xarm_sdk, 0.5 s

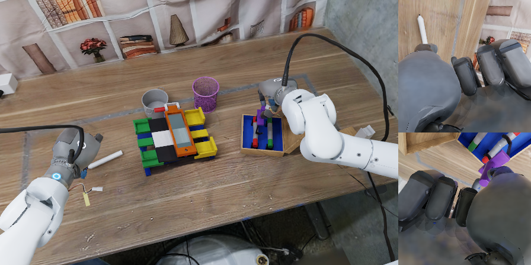R 540 -248 147, 6 -4 -100, -92 39 -7, 13, tips -31 -158 224, -28 -178 225, -10 -145 131, 11 -149 125, 27 -153 115. L 510 259 182, 48 25 -84, 83 -45 34, 34, tips -29 144 235, -29 185 235, -4 146 139, 19 148 135, 33 153 123. Camera 48 86 875, 53 -15 -83, -27 -96 0
right.set_servo_cartesian([540.5, -247.9, 147.5, -175.8, -0.4, -113.3])
right.set_gripper_position(113)
right.move_thumb(-31.3, -158.3, 223.7)
right.move_index(-28.4, -178.3, 225.2)
right.move_middle(-9.7, -144.7, 131.2)
right.move_ring(10.7, -148.9, 125.2)
right.move_little(27.3, -152.7, 114.7)
left.set_servo_cartesian([510.1, 259.2, 181.6, 158.1, -25.0, 71.2])
left.set_gripper_position(305)
left.move_thumb(-29.4, 143.5, 235.5)
left.move_index(-28.8, 185.3, 235.3)
left.move_middle(-3.8, 145.9, 139.3)
left.move_ring(18.6, 147.9, 135.2)
left.move_little(32.7, 152.7, 122.8)

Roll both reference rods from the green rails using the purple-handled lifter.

right.set_servo_cartesian([548.9, -228.6, 143.1, -176.2, -0.4, -113.3])
right.set_gripper_position(0)
right.move_thumb(-31.4, -158.0, 223.9)
right.move_index(-28.3, -178.0, 225.1)
right.move_little(27.2, -152.8, 114.6)
left.set_servo_cartesian([510.2, 259.2, 181.7, 158.1, -24.9, 71.2])
left.set_gripper_position(314)
left.move_thumb(-29.4, 143.7, 235.4)
left.move_index(-28.8, 185.2, 235.3)
left.move_ring(18.6, 147.8, 135.2)
